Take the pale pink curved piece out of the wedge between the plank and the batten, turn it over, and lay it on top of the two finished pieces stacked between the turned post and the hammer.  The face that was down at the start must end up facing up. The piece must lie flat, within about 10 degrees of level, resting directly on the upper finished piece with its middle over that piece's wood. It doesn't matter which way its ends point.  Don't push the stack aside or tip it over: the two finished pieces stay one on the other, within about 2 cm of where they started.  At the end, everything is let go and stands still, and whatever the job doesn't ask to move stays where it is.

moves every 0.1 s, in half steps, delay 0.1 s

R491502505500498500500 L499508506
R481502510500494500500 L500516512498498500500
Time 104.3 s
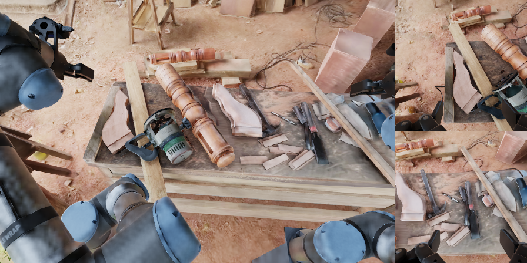C556 R627632372505586550600499492088 L409632387504587550600501491087

R457506526498486500500 L498538529492498499500
R435510541498478498500 L497558543488496500500
R403516559496468499500 L496588565484494500500
R375518576494460499500 L494612581480492501500
R354522589494454499500 L494634598476490499500
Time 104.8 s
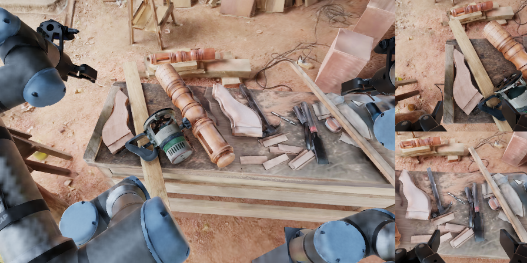C556 R618633378500587549600499502088 L409640393503589545600500493087

R339524597494448499500 L496648607474490499500
R329524600494446499500 L496656611472490500500
R326526603494444499500 L497660615472490500500
R326526603492444499500 L495662616470490500500
R327526601492444499500 L495662618470488500500
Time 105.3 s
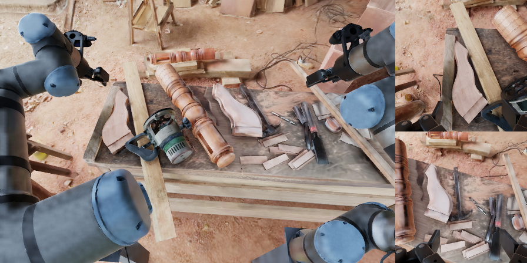C556 R596636391489589545596499527088 L408660407502594534600499498087

R344522590494450499500 L495662618470488500500
R361520582494456499500 L495662618472488500500
R391516564496466501500 L495662618472490500500
R418512549498474500500 L495662618472490500500
R445508531498482500500 L495658618472490500500
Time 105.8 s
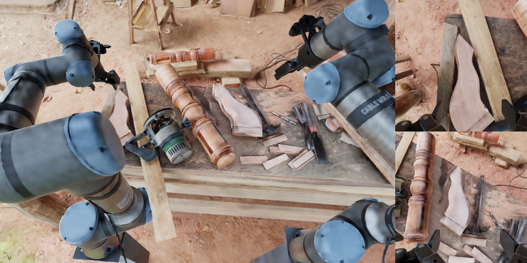C556 R574640404479590538587499549088 L407684425500598519600499504087

R466504518500490500500 L495656616472490502500
R481502510 L495640603474490501500
R491500505 L496626591478492501500
R494500503 L497598571482494500500
L497574553486494500500
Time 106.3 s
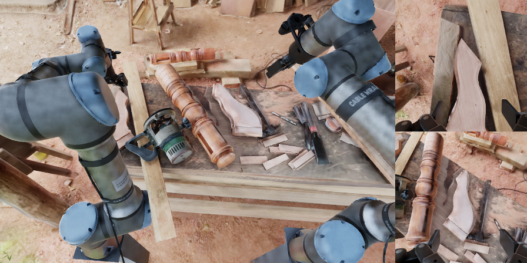C556 R569641407477590536584500554088 L406708442500600504600500509087

L498548534492496499500
L499528520
L500516512
L501508506
L501504504
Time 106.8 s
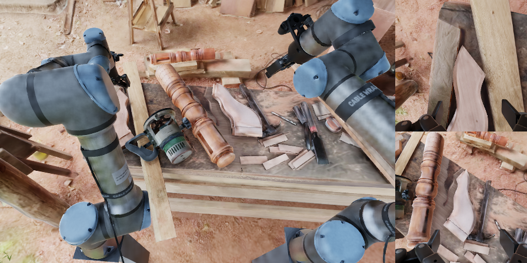C556 R569641407477590536584500555088 L405713446500600500599500511087

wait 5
L500508500
L500518500
L498540500
L498564500
L498580500
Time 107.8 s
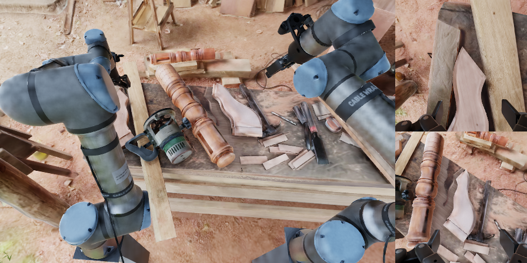C556 R569641407477590536584500554088 L405716447500600500599500511087

L498590500
L498586498
L498580498
L499564496
L499550496
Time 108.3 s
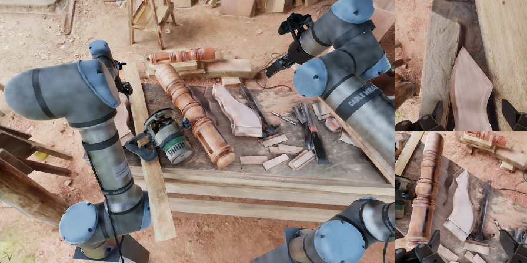C556 R569641407477590536584500554088 L405729447500600500599500511087

L499532496
L499520496
L498512498
L498506498
L498504498
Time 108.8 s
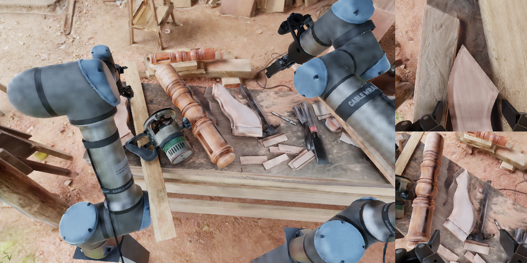C556 R569641407477590536584500554088 L405732447500600500599500511087

hold
hold
hold
L500500498498500500460
L500500498498500500460
L500500498498500500460
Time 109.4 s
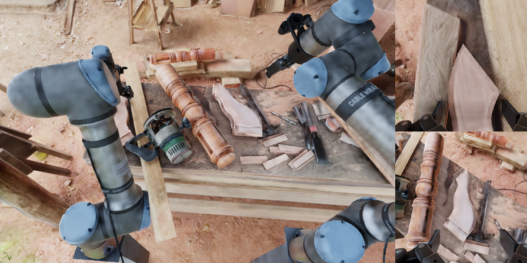C556 R569641407477590536584500554088 L405733447500600500599500511087

hold
L500500500500500502460
L500500500500500500460
L500500500500500500460
L500500500500500500460
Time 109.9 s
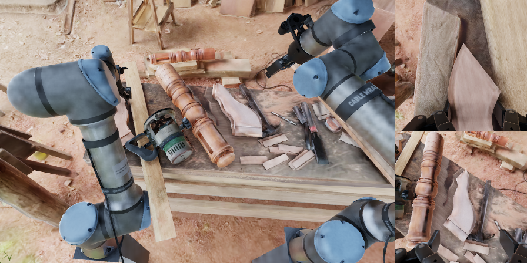C556 R569641407477590536584500554088 L405733447500600500599500511064

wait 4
L500494500502500502490
L500488500504500501490
L500472500510500501490
L502454498516500502490
L502432498523500503490
L501416496529500502490
L501398494535500504490
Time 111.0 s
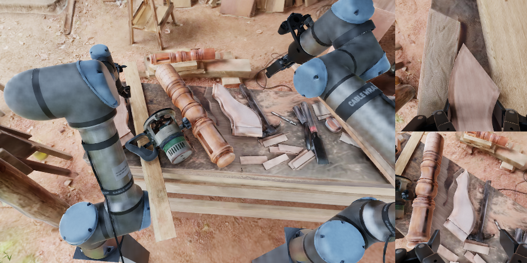C556 R569641407477590536584500554088 L405727447499600506599501511064

L501384492539500503490
L502368484545500504490
L503356479549500506490
L504350467553500505490
L505348457557500507490
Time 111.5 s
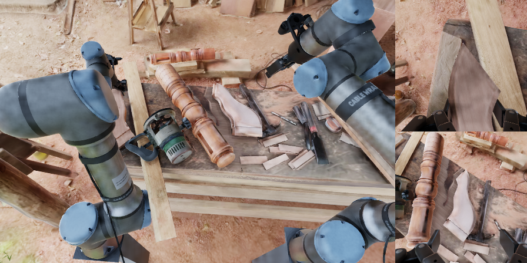C556 R569641407477590536584500554088 L405711445497597525599500511064

R496500502500498502500 L507350445559500507490
R492498503 L508354433561500506490
R481496506503494508500 L510360418561500506490
R469494508505490511500 L510366408564500508490
R453492514510486519500 L513376398564500508490
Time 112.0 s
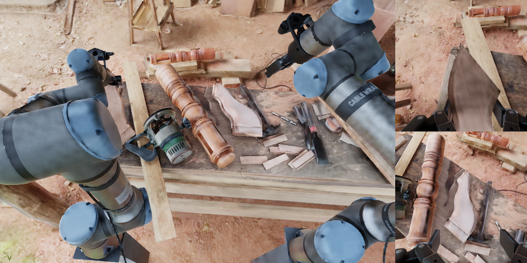C556 R568640407475590536583500555088 L406689437494584553599500511064

R440492516515482524500 L514386389564500508490
R426488520518480530500 L519386393557508507490
R416486523520476534500 L522384400553514505490
R410484524521474536500 L529366426541526503490
R408484524523474537500 L534350447532538500490
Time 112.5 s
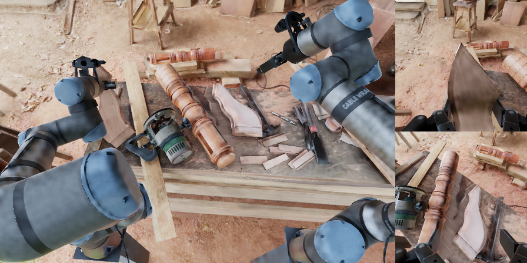C556 R558638410460583540577506563088 L408671421493564576600500509063

R406484524523472537500 L539332471522548499490
R406484524523472537500 L543318487514556500490
R406484522523472537500 L544308498512560500490
R404484522523472537500 L547304502508564499490
R404484522523472539500 L555320505510566497490
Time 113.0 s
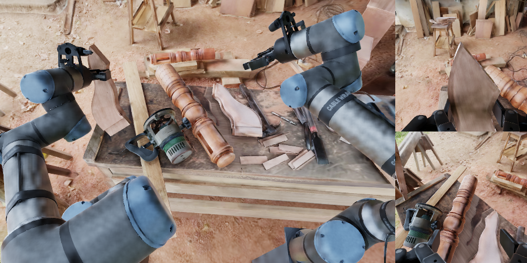C556 R544635414440568542566512574088 L414647417514556582599500484063

R404484522523472539500 L564336508509568495490
R406482522523472539500 L580372512511572493490
R406482522523472537500 L593404516511574489490
R406484522521474538500 L605434519510576487490
R406484522521474538500 L614454522512578484490
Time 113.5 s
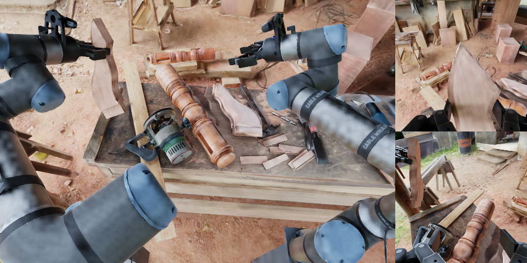C556 R529632417422548539551514585088 L424626419544552573586498450063

R406482522523474537500 L620466523512578482490
R406482522523472539500 L622472523512580482490
R406482522523472539500 L622476523512580482490
R406482522523472539500 L622478523512580482490
R406482520523472537500 L622478523512578482490
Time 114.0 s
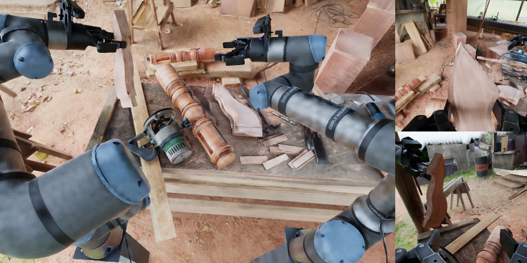C556 R514629421408524531534512593088 L443621423577543547554495416063

R406484520523472537500 L622478523512578482490
R410484520523474535500 L622478523510578483490
R414486519521474536500 L622480523510580483490
R423488516518478532500 L613482520510576483490
R433490515516480528500 L607484519508570483490
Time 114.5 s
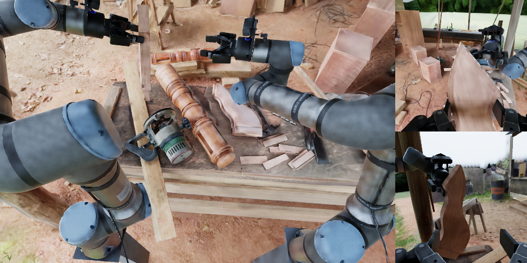C556 R500626424402503519519506598088 L461618427593534513515497401063

R449494511513484521500 L586488513508556487490
R463498507510488515500 L568490510507544489490
R474500505505492509500 L545492506505530493490
R484502502503496506500 L527494503503518496490
R490502501 L514496502502510498490
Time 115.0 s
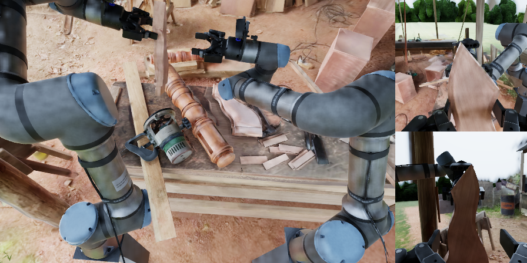C556 R494625426401493513512502599088 L472617428596528491490500400063

R494502501 L508498501
L504498499
hold
hold
hold
